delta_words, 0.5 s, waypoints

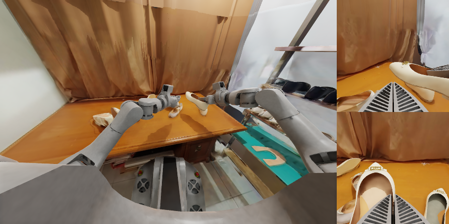R 255 308 672, -33 43 84, 94 3 35, 2. L 86 281 635, 53 20 83, 84 0 -54, 0. Base. Camera 635, 2 55 84, 100 -3 0

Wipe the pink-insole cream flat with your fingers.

R right 36 down 43 near 53 tipaway 3 cw 16 tipleft 10 close 2 L right 0 B500500500
